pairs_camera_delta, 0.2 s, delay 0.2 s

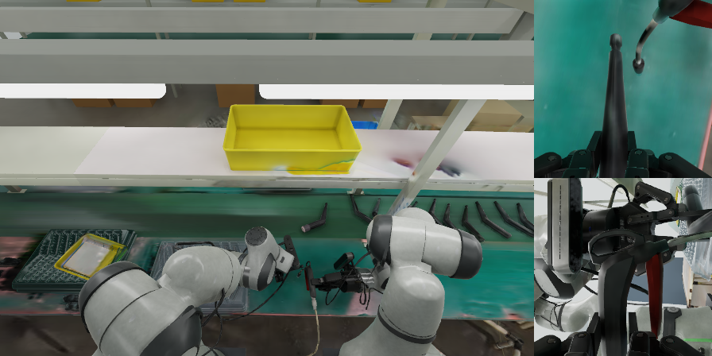R 170 386 869, -98 -4 -20, -18 68 71, 27. L 53 385 985, 26 61 75, 23 71 -66, 25. Camera 1106, 0 -68 -73

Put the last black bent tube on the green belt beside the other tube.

R: position x=+0 y=+0 z=+0 grip=-26 | L: position x=+7 y=+4 z=-4 rotation rx=+0.0 ry=+1.3 rz=+0.5 grip=-25
